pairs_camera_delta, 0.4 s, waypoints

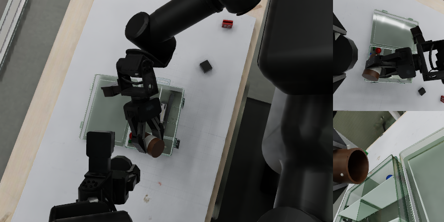R -43 86 1019, 18 93 31, 67 -35 66, 50. L -106 132 874, 12 -19 98, 99 5 -11, 59. Camera 1103, 0 -23 -97

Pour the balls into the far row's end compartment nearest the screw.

R: position x=+0 y=-1 z=+2 rotation rx=+2.6 ry=-3.3 rz=+0.9 grip=-20 | L: position x=+0 y=+0 z=+0 rotation rx=+0.1 ry=-0.1 rz=+0.5 grip=-19
